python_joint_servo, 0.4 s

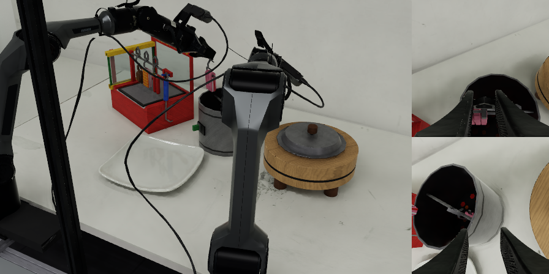R joints 17 101 -81 13 29 23, 465 -118 196, 63 33 -71, -5 -89 -46, 30. L joints -25 111 -105 -11 31 13, 521 49 275, 73 -42 -54, -50 -86 0, 21. Camera -546 -541 711, 76 42 -50, 49 -87 0
right.servo_j([0.305, 1.768, -1.409, 0.219, 0.505, 0.396])
right.gripper.move(0.030)
left.servo_j([-0.435, 1.937, -1.836, -0.194, 0.545, 0.232])
left.gripper.move(0.021)

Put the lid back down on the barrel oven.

right.servo_j([0.210, 1.656, -1.197, 0.077, 0.332, 0.270])
right.gripper.move(0.031)
left.servo_j([-0.443, 2.040, -1.887, -0.227, 0.566, 0.328])
left.gripper.move(0.000)
